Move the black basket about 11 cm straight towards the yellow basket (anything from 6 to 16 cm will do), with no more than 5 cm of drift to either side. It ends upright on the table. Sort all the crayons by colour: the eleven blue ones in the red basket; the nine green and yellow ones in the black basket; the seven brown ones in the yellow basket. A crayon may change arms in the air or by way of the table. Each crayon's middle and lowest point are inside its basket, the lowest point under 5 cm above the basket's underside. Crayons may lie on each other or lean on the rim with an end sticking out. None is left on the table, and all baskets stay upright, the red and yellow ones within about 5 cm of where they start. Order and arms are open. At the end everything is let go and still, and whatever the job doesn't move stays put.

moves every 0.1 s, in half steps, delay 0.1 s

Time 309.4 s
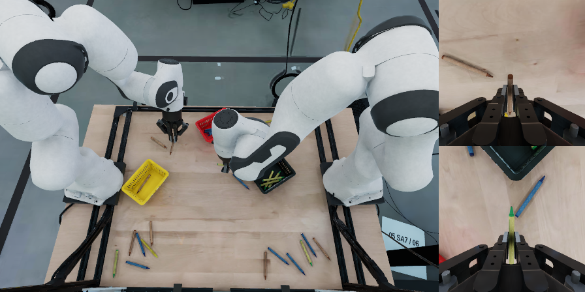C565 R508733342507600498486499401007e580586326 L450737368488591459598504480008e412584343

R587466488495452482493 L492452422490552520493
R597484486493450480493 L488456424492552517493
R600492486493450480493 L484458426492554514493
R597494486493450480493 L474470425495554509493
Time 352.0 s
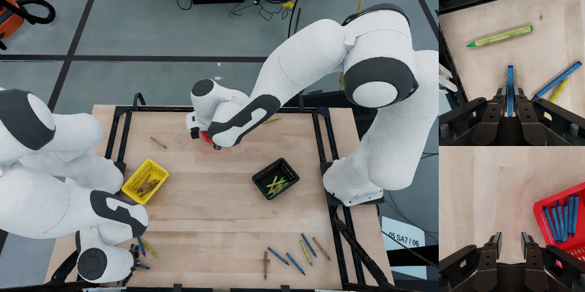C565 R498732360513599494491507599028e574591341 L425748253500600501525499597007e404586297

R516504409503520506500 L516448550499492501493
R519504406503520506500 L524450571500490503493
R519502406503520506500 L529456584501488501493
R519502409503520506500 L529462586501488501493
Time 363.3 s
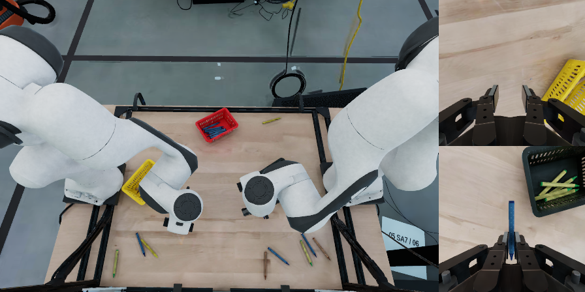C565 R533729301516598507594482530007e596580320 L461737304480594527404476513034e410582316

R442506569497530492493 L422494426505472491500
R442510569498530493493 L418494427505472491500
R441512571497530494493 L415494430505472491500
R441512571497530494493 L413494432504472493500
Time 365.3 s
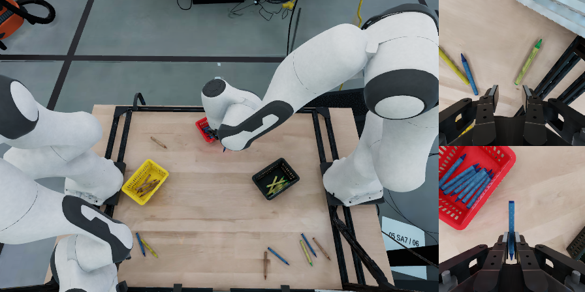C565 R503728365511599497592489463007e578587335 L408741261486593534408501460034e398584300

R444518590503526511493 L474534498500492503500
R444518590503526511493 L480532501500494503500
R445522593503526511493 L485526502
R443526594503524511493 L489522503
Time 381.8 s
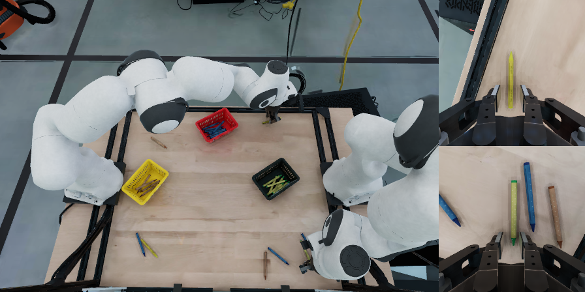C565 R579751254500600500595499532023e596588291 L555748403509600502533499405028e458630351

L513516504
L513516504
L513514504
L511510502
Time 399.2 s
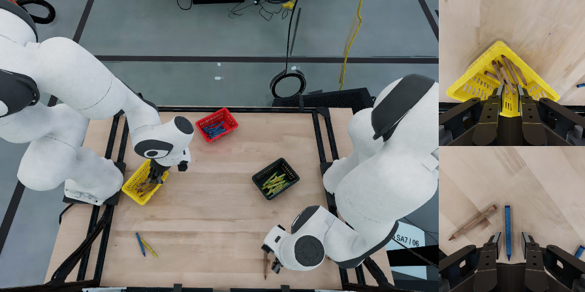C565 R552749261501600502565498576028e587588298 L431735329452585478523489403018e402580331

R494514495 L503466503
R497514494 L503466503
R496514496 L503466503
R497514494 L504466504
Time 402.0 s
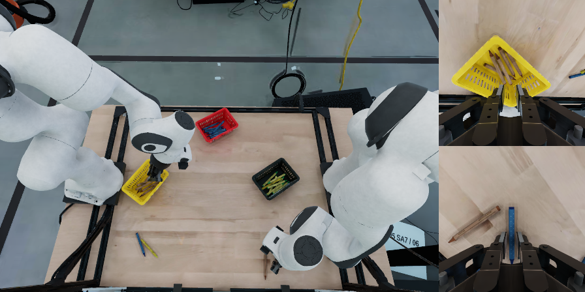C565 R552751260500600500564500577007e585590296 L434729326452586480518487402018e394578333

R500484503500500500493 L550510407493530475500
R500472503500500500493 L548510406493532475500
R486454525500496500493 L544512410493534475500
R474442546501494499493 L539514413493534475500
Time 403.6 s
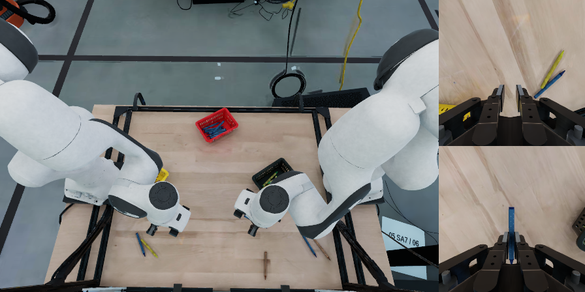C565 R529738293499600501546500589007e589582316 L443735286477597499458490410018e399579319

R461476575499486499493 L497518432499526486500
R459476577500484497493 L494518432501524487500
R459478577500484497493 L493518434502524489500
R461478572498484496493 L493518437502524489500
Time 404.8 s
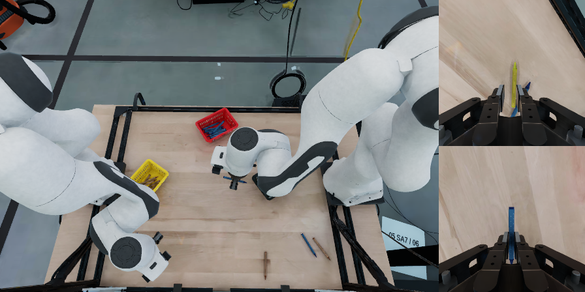C565 R511730330498600501522500598007e588582327 L437743265491599509432500426018e406584305

R465512577498484496493 L501538487
R465512579498484496493 L504532490
R465514582497484494493 L507528490
R468514579497486494493 L507524490
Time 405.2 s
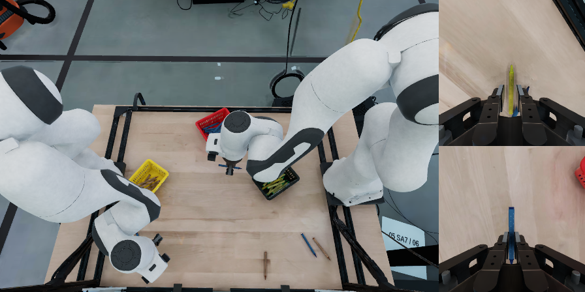C565 R508730342498600501514499599007e586583330 L436747265490599509432500426018e409585302

R468512582497486494493 L507520490
R467512584498486496493 L505518488
R468512579497486497493 L505516488
R468514582496486496493 L504512490
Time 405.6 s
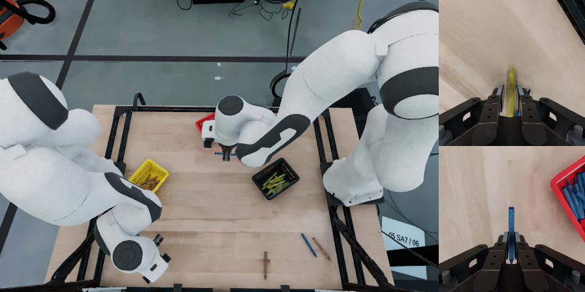C565 R504730357498600502505498600007e582585334 L436749265490599509432500426018e410587300

R470514583496484496493 L505510491
R470514581496486496493 L505508491
R470514583496486496493 L507506490
R470514583496486496493 L507504490
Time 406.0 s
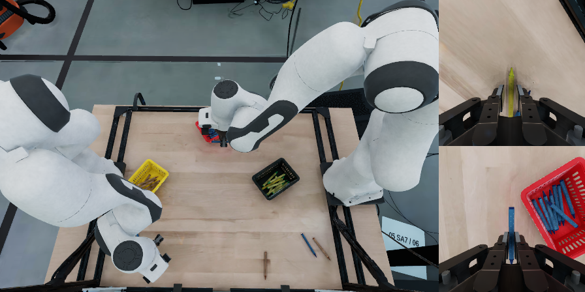C565 R501730369499600502498498600007e579587338 L436750265490599509432500426018e411587300

R470516581496488496493 L507504490
R470518583496488496493 L504504493
R470522583494488497493 L503504494
R469522578494488497493 L500504497
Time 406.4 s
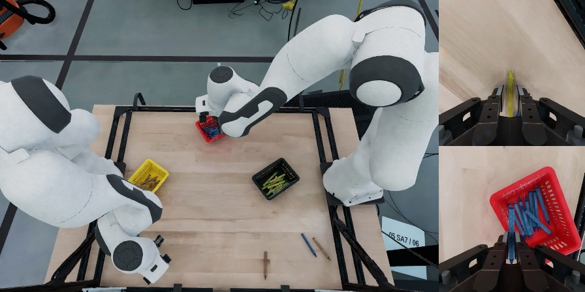C565 R498730383499600502491498600007e576590343 L437750264491599508432500426018e411587299

R474550558494490497493
R476578535494492497493
R481580512494494497493
R479580497
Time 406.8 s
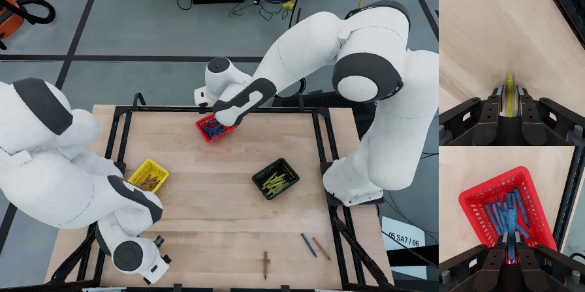C565 R498736392501600502486499599007e571594347 L437750264491599508432500426018e412588299

R477572493
R477550493496500504514
R478532494496502504511
R480506495496502504511
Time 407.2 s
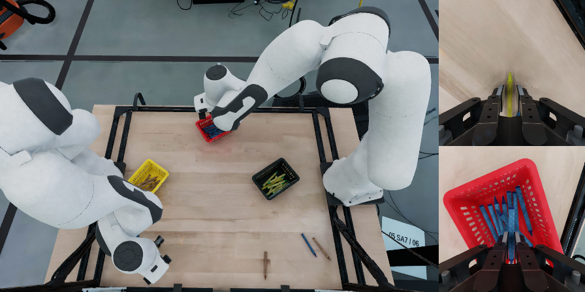C565 R497743392502600501484499599017e567598349 L437750264491599508432500426018e412588299

R481488494
R483470492
R488460489
R492454488
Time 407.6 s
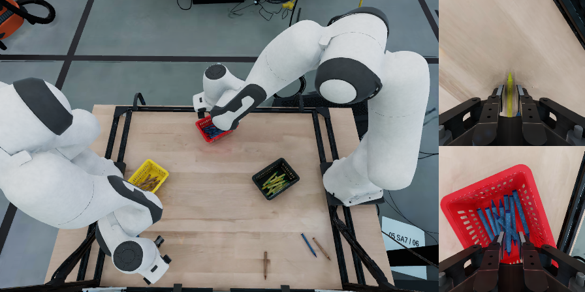C565 R495741393500600502485498599018e567598349 L437750264491599508432500426018e412588299

R497464486
R499468486
R502476486
R505478486
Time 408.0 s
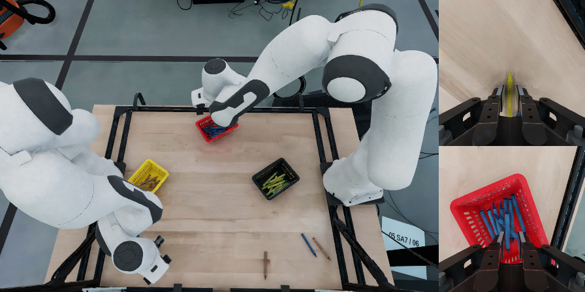C565 R494735393500600502485498599018e570595348 L437750264491599508432500426018e412588299

R505478486
R505478486
R505478486
R507480487
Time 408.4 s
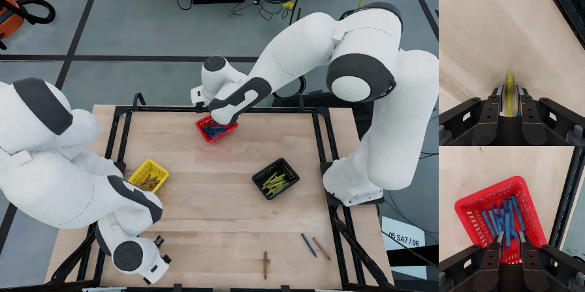C565 R494733393500600501485498599018e571594347 L437750264491599508432500426018e412588299

R507486487
R508490486
R508496486
R508498486
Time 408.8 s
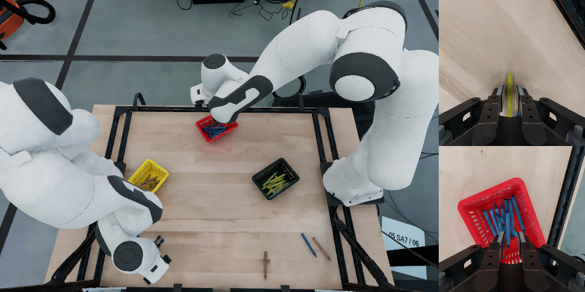C565 R494731393499600501485499599018e572593347 L437750264491599508432500426018e412588299

R509498487
R508498486
R507498487
R505498488
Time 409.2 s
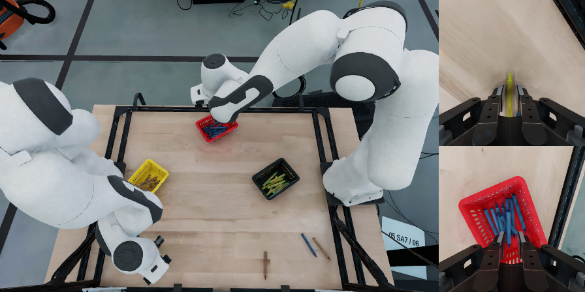C565 R495731392500600501485499599018e572593347 L437750264491599508432500426018e412588299

R502498491
R503500494
hold
hold
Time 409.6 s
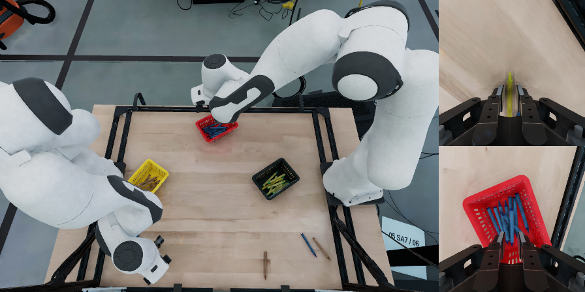C565 R495731391501600500485500599018e573593347 L437750264491599508432500426018e412588299

hold
hold
hold
hold
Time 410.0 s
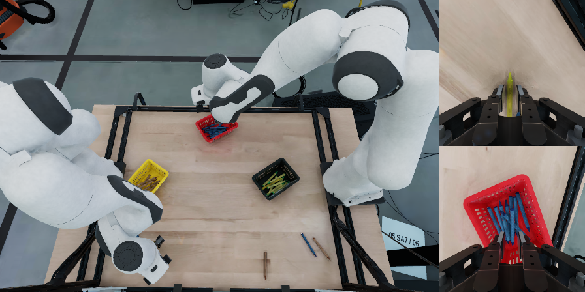C565 R495731391500600499485501599018e573593347 L437750264491599508432500426018e412588299

R504502471500506500500
R512504443500510500500
R513502436503512500500
R515502421503514500500
R518500416504514501500
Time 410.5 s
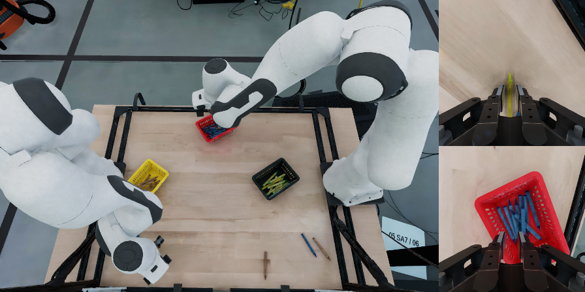C565 R497732383502600498491502600018e574591344 L437750264491599508432500426018e412588299

R519500414504516501500
R523500413506518503500
R524502411506518503500
R526502413506518503500
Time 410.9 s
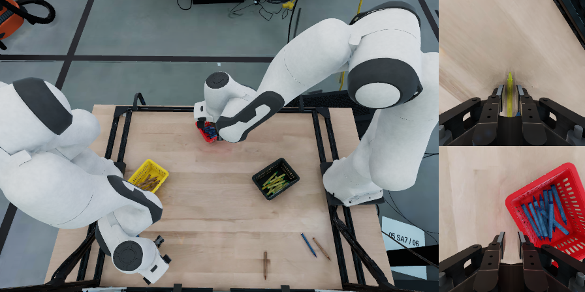C565 R500732369502600498500502600018e576589340 L437750264491599508432500426018e412588299

R529502412506518503500 L500498500500500500482
R529500412506520503500 L500498500500500500482
R527500417506520503500 L500498500500500500485
R530500417507520501500 L500500500501500501492
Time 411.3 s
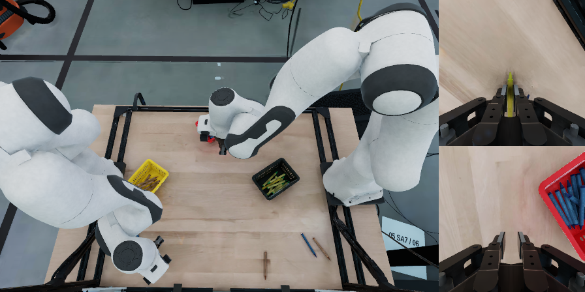C565 R504733355503600498511502599018e579587335 L437750264491599508432500426008e412588299

R530502417507520501500 L500500500501500501493
R530502419507520501500 L500502500501500501493
R532502418507520504500 L503492500
R535502418507520504500 L504482498
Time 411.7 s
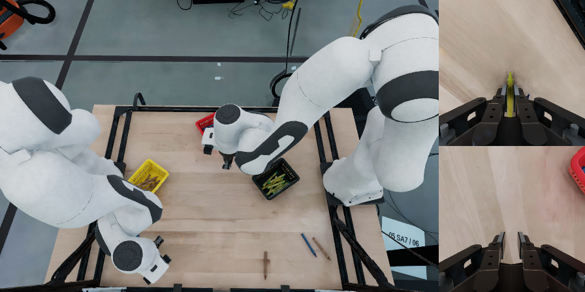C565 R509734340504600499524500597018e582585330 L437750264491599508432500426008e411587300

R535502421507520504500 L506472497
R539500419506520503500 L524462506499506501493
R540500420504520504500 L542456517497512500493
R541500423504520504500 L556454527496516502493
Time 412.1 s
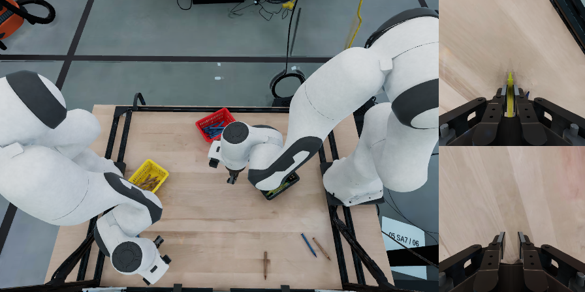C565 R515735329505600500534499594018e584584327 L438746264491599509431501428008e409585303

R542500425504522504500 L572462539496522502493
R545500424504522504500 L583472549494526503493
R545500424504522504500 L589480551494528503493
R549500426506520505500 L593486553494530503493
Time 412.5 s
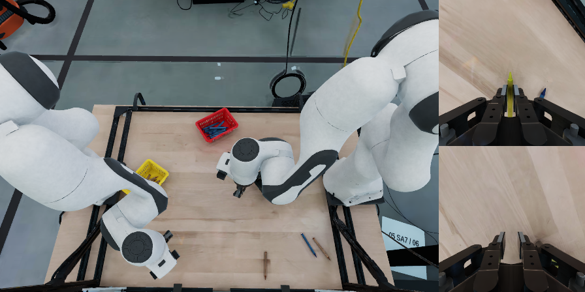C565 R523736315506600500546497588018e588582323 L450741271492599508423499436008e408583309

R552502426506522505500 L594488551496532502493
R552502428504520504500 L593488550496534502493
R555502428503522506500 L594488548496536502493
R556500430503522506500 L597490551496538502493
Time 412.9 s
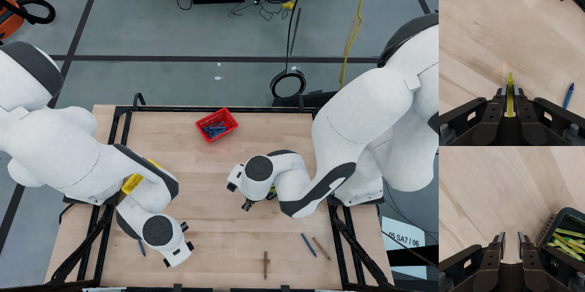C565 R531737306507600501555495583018e591581321 L460738277493600506416498446008e409583312

R556500432503522506500 L596490552496538502493
R559500432503520506500 L597492554497538503493
R562500432503520506500 L597496554497538503493
R561500434502520504500 L596498552497538503493
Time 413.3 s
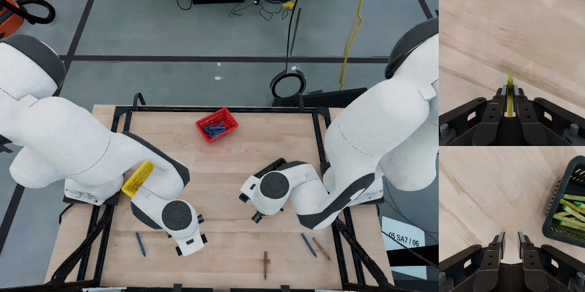C565 R541738296507600502565494576018e594581318 L473735285494600505408497461008e411583314

R564500434502520504500 L599502552497540503493
R565500435500522506500 L599504555497540503493
R565500435500522506500 L597506554497540503493
R568500435500522506500 L599506555497540503493
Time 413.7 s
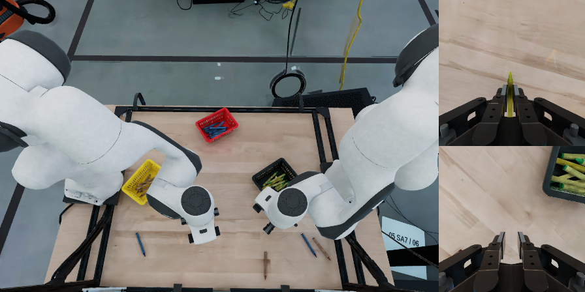C565 R551739287507600503573492568018e597580315 L485732292496600504403497478008e415584317

R571500435500522506500 L600508554497540503493
R569500436499520504500 L600508554497540503493
R571500437499520504500 L600508554497540503493
R571500437499520504500 L600510554497540503493
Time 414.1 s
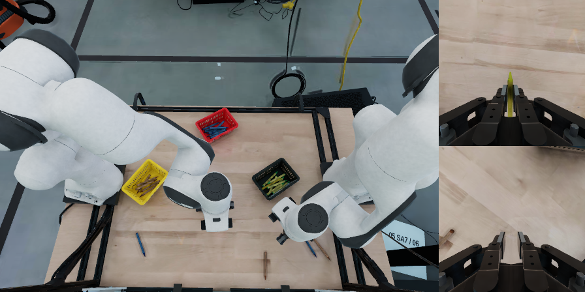C565 R563740278508600504579492560018e601580312 L497730299497600504400497496008e419586319

R571500437499520504500 L597510554497538503493
R571500440499518504500 L599512555497538503493
R571500440499518504500 L600512554497538503493
R568502443499518504500 L599514552496538502493
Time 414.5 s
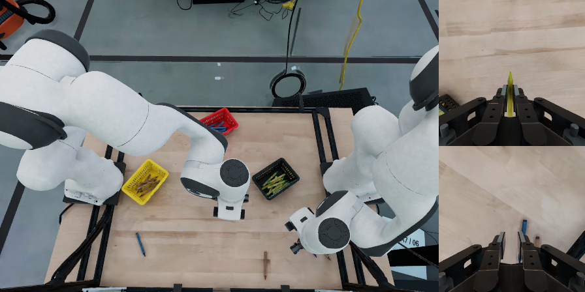C565 R575741270508600505586491551018e604580309 L511727308499600504401498515008e425588321

R555512452497514503500 L600518554494538503493
R541522461497510503500 L601522552494538503493
R531532469497508503500 L598524549494536503493
R522538476497506500500 L600528548494536503493
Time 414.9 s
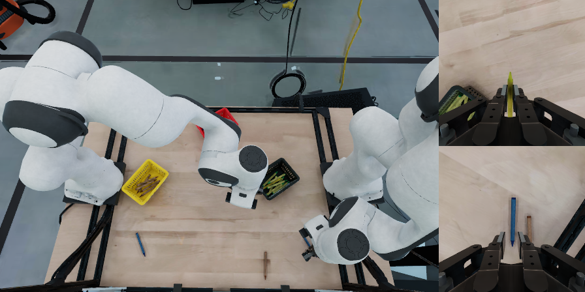C565 R582742265506600504589493546018e604580307 L524726316500600503405499532008e431592323

R513542482 L601530547494536503493
R506542484 L601532547494534503493
R501538484 L603534548494532503493
R499536483 L603536551494532503493
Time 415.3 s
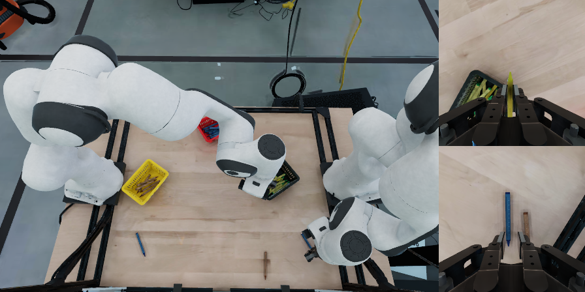C565 R584746266507600504589492544018e600582303 L534725322500600503410499544008e436596326

R499532480 L601538549494532503493
R498528479 L582568540494528503493
R496526478 L566596531494526503493
R495522479 L546600518494520503493
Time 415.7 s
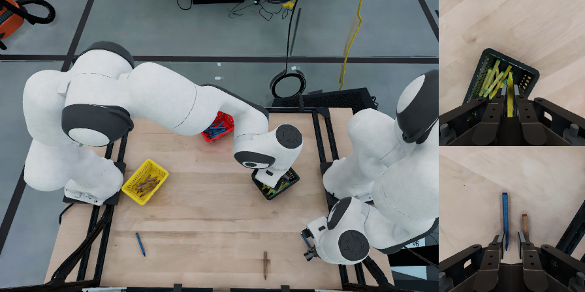C565 R584748266507600504589492544018e597584300 L545728328501600502416500555008e443602328

R492518479 L532602510494514503493
R492516479 L526592507496510502493
R492514479 L524570506496508499514
R493512480 L523550507497506497510
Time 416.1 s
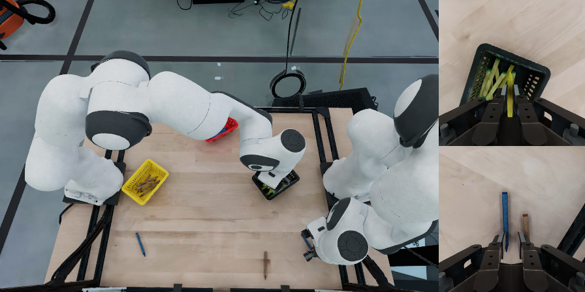C565 R584749266507600504589492544018e596585299 L547738328498600501418497558008e449608329

R493512480 L522520509497506494509
R496512483 L519498509497506494500
R497510489 L516496509498506496500
R498506493 L510490509497506497500
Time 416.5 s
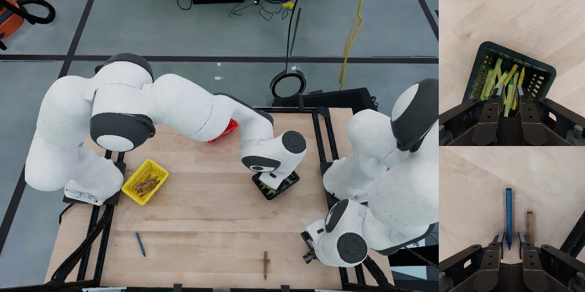C565 R584750264507600503589493545018e595585297 L548737328499600501418499558017e449609329

L505490510497506500500
L502490510497506500500
L499494510497506503500
L496496510497506503500
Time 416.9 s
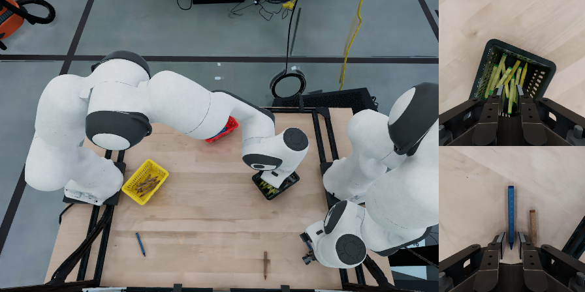C565 R583751263507600503589493545018e594586296 L550732328501600501419500558017e448608329

L496498510497506503500
L496498510497506503500
L496500510497506503500
L496506510497506503500
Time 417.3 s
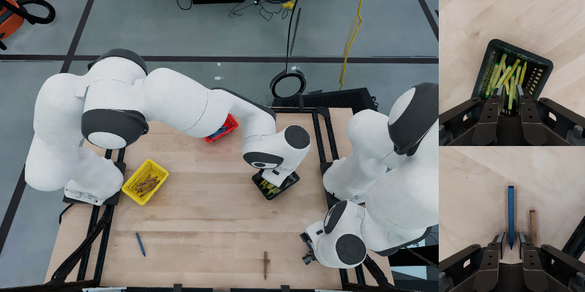C565 R583751263507600503589493545018e594586296 L550729328500600501419500558017e447606329

L496512510497506503500
L496518510497504503500
L495520509497504503500
L498520509
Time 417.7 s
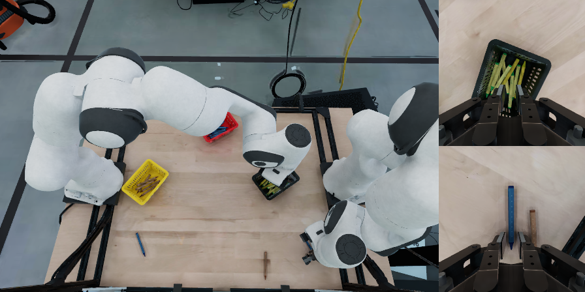C565 R583751263507600503589493545018e594586296 L549729328500600501419499559017e447606329

L499518504
L501516501
L503510497
L506504497
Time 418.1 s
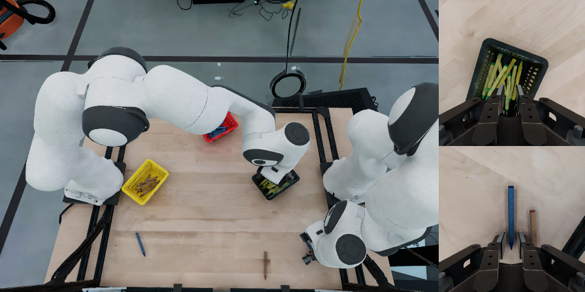C565 R583751263507600503589493545018e594586296 L548731329498600500420498560017e447607330

L507498498
L508496500
L508496500
L507498501
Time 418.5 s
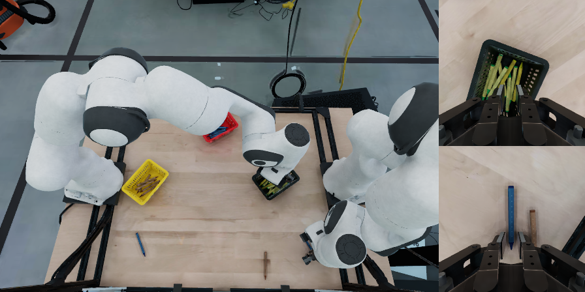C565 R583751263507600503589493545018e594586296 L549731329499600500420499560017e447607330

L504500501
hold
hold
hold
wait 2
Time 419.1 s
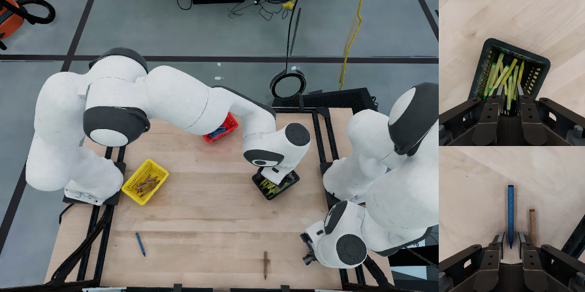C565 R584751263507600503589493545018e594586296 L549731329499600500420499560017e447607330

hold
hold
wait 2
L484500479499496504511
L466500458499492510511
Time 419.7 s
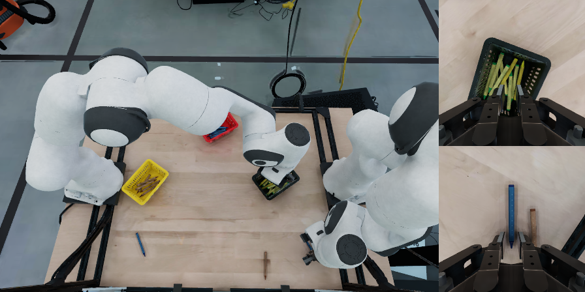C565 R583751263507600503589493545018e594586296 L549731329499600500420499560024e448607330

L449500434501488517508
L433500419502484521500
L427496411502484524500
L423492413504482525500
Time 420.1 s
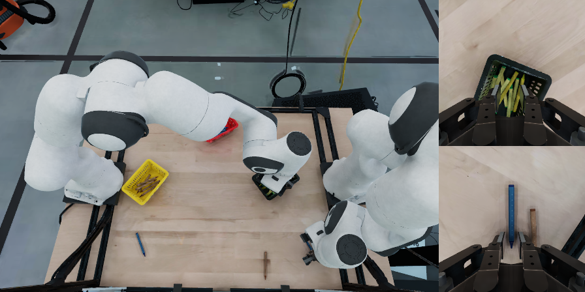C565 R583751263507600503589493545018e594586296 L544732320493600501417494556028e448607327

L424490417505480524500
L427486417507478522500
L433486417507478520500
L438488414508478518500
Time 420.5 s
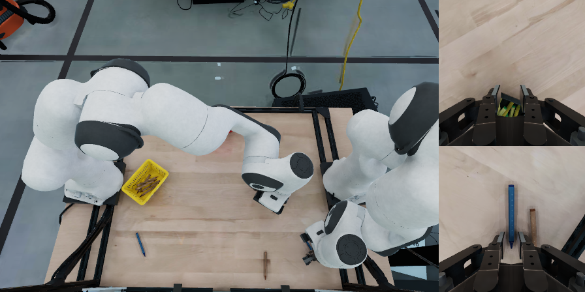C565 R583751263507600503589493545018e594586296 L537734308483599503414484548028e447607322

L445492412509478514500
L452496410510478512500
L462500408509478508500
L470504408509478505500
